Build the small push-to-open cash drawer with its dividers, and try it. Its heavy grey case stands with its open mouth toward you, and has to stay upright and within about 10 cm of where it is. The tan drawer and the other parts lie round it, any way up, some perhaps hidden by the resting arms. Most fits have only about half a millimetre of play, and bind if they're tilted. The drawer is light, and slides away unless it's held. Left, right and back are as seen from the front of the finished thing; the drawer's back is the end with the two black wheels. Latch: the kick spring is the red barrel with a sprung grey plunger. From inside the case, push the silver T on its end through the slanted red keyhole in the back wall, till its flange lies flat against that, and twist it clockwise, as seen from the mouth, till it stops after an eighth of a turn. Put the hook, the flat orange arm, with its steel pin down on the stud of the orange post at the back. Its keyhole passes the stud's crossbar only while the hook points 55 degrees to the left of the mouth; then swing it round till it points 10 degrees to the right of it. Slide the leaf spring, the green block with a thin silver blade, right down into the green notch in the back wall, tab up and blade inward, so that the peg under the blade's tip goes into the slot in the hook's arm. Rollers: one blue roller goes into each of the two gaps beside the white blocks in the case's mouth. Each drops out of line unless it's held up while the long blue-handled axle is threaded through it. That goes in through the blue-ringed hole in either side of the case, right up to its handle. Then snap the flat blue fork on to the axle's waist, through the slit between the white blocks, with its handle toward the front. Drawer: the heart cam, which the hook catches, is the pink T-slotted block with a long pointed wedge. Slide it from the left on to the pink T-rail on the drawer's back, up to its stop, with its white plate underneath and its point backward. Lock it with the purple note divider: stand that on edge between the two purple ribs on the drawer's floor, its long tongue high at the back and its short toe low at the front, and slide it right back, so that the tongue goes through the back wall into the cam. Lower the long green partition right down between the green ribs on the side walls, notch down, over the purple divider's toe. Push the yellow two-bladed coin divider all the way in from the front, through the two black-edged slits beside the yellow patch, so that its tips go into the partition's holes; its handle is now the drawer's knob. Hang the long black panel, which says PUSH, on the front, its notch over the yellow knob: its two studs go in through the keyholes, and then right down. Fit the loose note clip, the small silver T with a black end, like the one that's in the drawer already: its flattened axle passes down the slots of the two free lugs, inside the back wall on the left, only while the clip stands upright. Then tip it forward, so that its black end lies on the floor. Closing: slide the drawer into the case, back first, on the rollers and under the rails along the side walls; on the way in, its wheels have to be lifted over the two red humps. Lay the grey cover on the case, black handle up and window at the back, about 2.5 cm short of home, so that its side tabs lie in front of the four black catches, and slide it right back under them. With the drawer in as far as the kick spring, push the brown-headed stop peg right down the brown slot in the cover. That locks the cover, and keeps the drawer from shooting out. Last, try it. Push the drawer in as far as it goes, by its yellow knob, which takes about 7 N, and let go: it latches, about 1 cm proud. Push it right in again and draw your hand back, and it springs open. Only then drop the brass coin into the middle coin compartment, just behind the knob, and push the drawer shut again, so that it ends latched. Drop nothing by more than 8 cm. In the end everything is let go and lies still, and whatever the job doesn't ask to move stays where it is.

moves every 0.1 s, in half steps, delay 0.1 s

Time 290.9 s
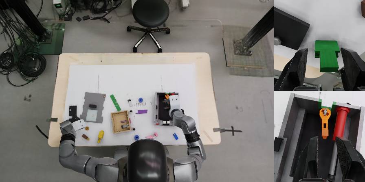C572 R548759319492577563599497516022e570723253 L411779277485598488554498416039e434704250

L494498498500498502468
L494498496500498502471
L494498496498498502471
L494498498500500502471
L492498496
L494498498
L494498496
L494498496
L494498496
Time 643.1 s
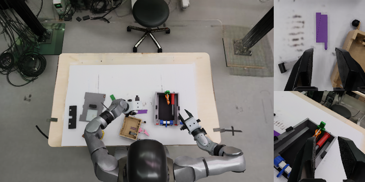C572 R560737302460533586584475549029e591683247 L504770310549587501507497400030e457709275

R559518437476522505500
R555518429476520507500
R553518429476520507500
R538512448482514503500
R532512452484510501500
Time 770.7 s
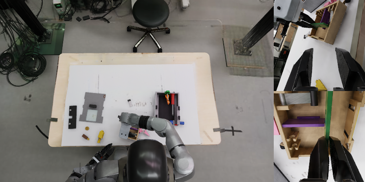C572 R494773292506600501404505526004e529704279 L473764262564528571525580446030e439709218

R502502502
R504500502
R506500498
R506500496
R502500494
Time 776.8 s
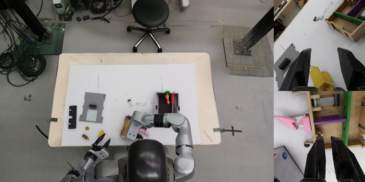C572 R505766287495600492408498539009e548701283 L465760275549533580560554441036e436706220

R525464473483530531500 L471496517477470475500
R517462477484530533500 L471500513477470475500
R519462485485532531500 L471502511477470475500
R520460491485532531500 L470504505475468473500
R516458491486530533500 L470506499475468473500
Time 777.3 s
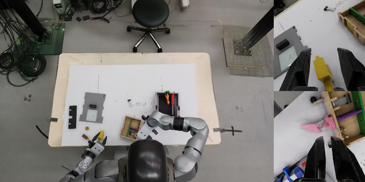C572 R515761282474595484422489562009e568701277 L459760277538540583580531449036e435703220

R518460499488532533500 L472510491475470475500
R516458501490532533500 L471514485477470475500
R520460509491534528500 L471520475477470475500
R525460511491536528500 L473522469477470475500
R527462515491536528500 L483514479485482483500
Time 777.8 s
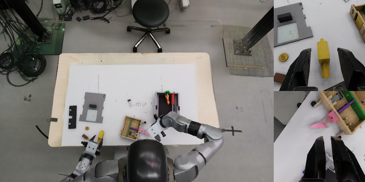C572 R523756282453587485444483581009e581697267 L453763274527550582594506466036e434701219

R527462517491536528500 L492506490494492492500
R529464523493538526500
R533466524493540526500
R537470526495540524500
R541472530497542522500
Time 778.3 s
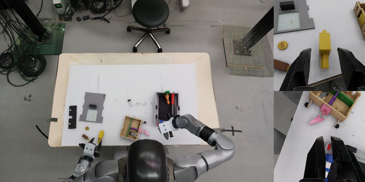C572 R532751284437577495473484595009e588692258 L451764272525552582596499471036e435700218

R545474530497542522500
R547474530497542522500
R552476532499542520500
R554476531499544518500
R559480529499546516500
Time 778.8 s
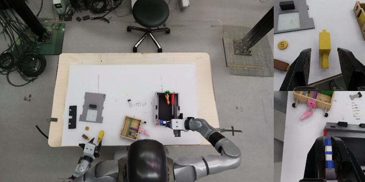C572 R542749287428568512505487599009e591688251 L451764272525552582596499471036e435700218

R561480529501546516500
R565482527501546514500
R567484525501546512500
R571488519500546510500
R573488517500548510500
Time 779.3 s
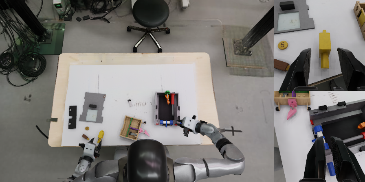C572 R555748290429562534537493593009e592685246 L451764272525552582596499471036e435700218

R577488512500548508500
R577486510502548506500
R578486504502548506500
R578486502502548504500
R576484498502548502500
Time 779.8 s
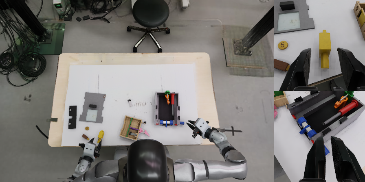C572 R569747291440559555566498575009e592683243 L451764272525552582596499471036e435700218

R576482492502548500500
R569478487502548500500
R563476483500548500500
R544482490500532498500
R535482486500532498500
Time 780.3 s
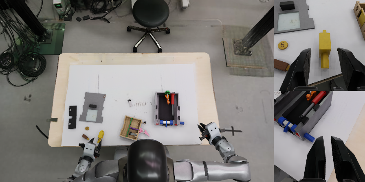C572 R582744288461558571587499549009e592678240 L451764272525552582596499471036e435700218

R531482480500534496500
R527482481498530498500
R511484485500522498500
R501490486498518498500
R493492484498516496500
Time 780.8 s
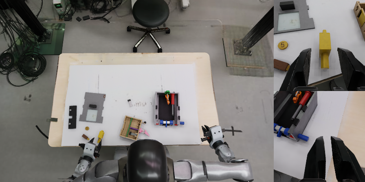C572 R585741286476558578595499530009e591674240 L451764272525552582596499471036e435700218

R491492486498512496500
R493494486498510496500
R495494486498508498500
R495496486496508498500
R497494486496510498500
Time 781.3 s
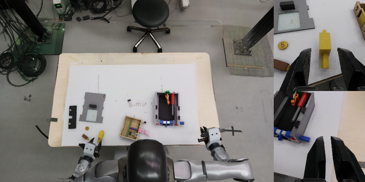C572 R583740284483558580598499522009e590672241 L451764272525552582596499471036e435700218

R499496488496506498500
R502498490
R506500492
R506500492
R506500494
R506500494
R506500492
R506500492
R508500494
R508500494
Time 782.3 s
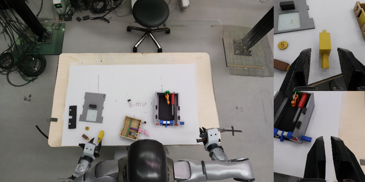C572 R582739283485558580598499519009e590671241 L451764272525552582596499471036e435700218

R508500494
R508500494
R508500494
R508500494
R508500494 L505506516
R508500494 L509512528
R506502494 L509512526500500498500
R506502494 L509514520
R506502494 L507514518
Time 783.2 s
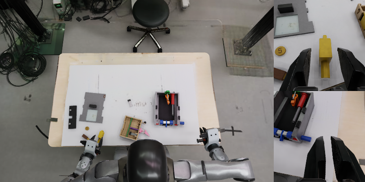C572 R582739283485559580598499519009e590671241 L453766276525551582596499471036e435703219

R506502494 L507514520
R506502494 L505510514
R506502494 L503510512
R504502496 L502508510
R504500496 L503508512
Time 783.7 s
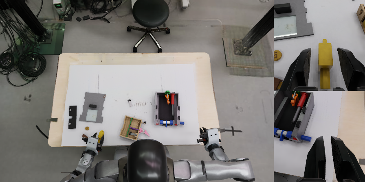C572 R582739283485559579598499519009e590671241 L454768279525551582596499471036e436705220

R504500496 L503508512
R504502496 L505508512
R506502496 L502506510
R504502496 L502504506
R504502496
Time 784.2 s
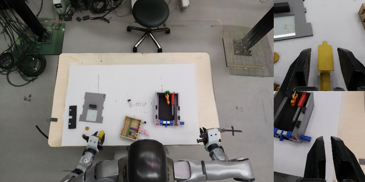C572 R582739283485559579598499519009e590671241 L454769281525552582596498471036e436706221

R504502496
R504502496
R504500496
R504500496
R504502496
R504502496
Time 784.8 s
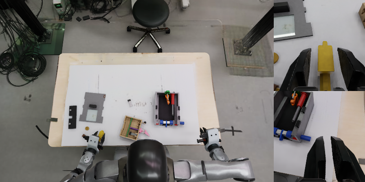C572 R582739283486559579598499519009e590671241 L454769281525552582596498471036e436707221

R504500496
R502500496
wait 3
L500500500502500500463
L500500500502500500463
L500498500502500500477
L500498500500502500481
L500498500500502500481
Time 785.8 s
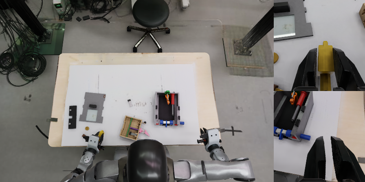C572 R583739282486560579598498519009e590670241 L454770281525552582596498472020e436707221

L500498500500502500481
hold
hold
hold
hold
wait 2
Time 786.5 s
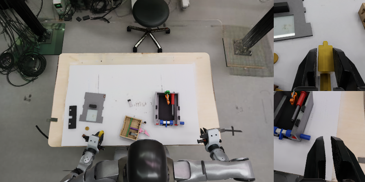C572 R583739282486560579598498519009e590671241 L455770281526552582596498471020e436707221

R478522505499504512515 L500482502
R456542510497506526515 L502466500
R461538512497504524509 L502470500
R457534512495504526500 L530470507504512496490
R447536515493504530500 L553466514510524494490
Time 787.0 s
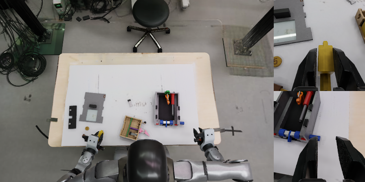C572 R576745283480559578598512516024e592677240 L456764281528551581595498469020e434703222

R453530512495502524500 L545474510508522496490
R449524512493500526500 L555474509510526494490
R439524515494500532500 L565472511510530492490
R447518513495500528500 L555478509508524494490
R444516511495498528500 L556480507508526494490
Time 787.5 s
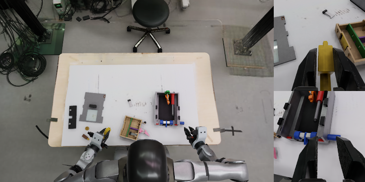C572 R566751285470558576594531513024e592684239 L466759284544544579588496453020e433702224

R437512515495498530500 L564476509510532494490
R445508517497498526500 L552480508508526494490
R445504515495498526500 L556480505508526494490
R431500515496496532500 L566476509510530492490
R441498515497496528500 L556478507508524494490
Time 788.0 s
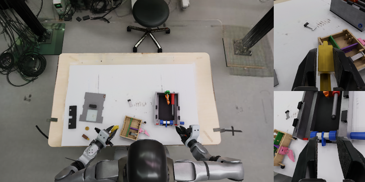C572 R555754287459554573586549512024e592691240 L478754287560537571577496437020e433704227

R439492513497494530500 L556480505508526494490
R431488515498494534500 L564474507510530494490
R443488515499496528500 L553478510510524494490
R441484513499496528500 L556478505508526494490
R431478515500494534500 L564474509510532492490
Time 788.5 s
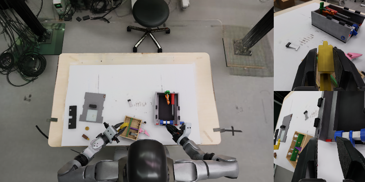C572 R543754289446547570574567511024e591697241 L490749289575529560563497423020e434708232

R441478515501494528500 L550478508510524494490
R443474513501492530500 L552478506510526494490
R435468513502492534500 L561476509510530494490
R443470513501494528500e490528494 L553476510510524494490
R448470510501494526500e490526492 L546482506506522496490
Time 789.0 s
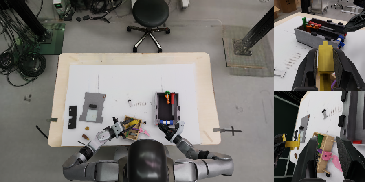C572 R531751290435536567557581512024e589703243 L503743291587519544545500411020e437713238

R448466510503492526500 L546482508508522496490
R445462515505490528500 L551478512510524494490
R465472512503494520500 L532486506506516496490
R480480509503498512500 L524488505504512498490
R488482507504498508500e495512486 L524486507506512498490
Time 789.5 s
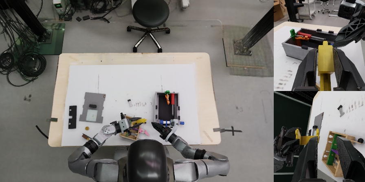C572 R523748291428527564545589513024e587707242 L512740292594515531531502405020e441717245

R488482509504500506500e495514482 L528484507508512496490
R488482509506498504500 L522486507506510498490
R488480511508498504500 L518486505506508498490
R488482507506498504500 L516486507506508498490
R490484506506498504500 L516486507506508496490
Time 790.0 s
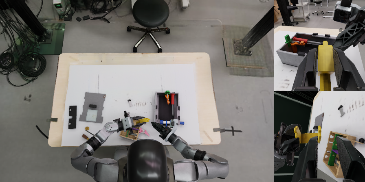C572 R523748291428527564544589512024e586708240 L516739293596513525524504403020e442718248

R490484506506498504500 L516486507506506496490
R490484506506498506500e495510486 L516486507506506496490
R490484506506498506500e493512484 L514486505506506498490
R490482508506498504500 L510486506504504498490
R490482510506498504500 L506488504
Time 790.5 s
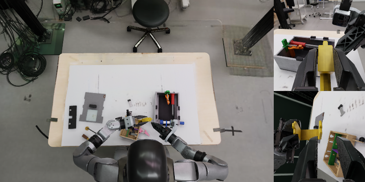C572 R522748291428526564543589513024e586709238 L518738293597512521520505402020e444719250

R490484506506498504500 L506488504
R490484506506498504500 L506488504
R490484506506498504500 L506488504
R490484506504498504500 L506486506
R490484506504498504500 L506486506
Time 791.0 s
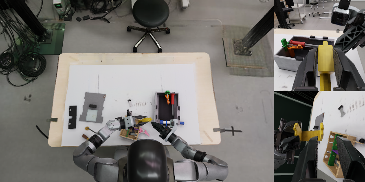C572 R522748291428526564544589513024e586710238 L518738293597512520520505402020e444719250

R490484506504498504500 L504486506
R492482506506500504500 L504486506
R492482506506498506500 L504486506
R492486506504498504500 L504486506
R492488504 L504486506
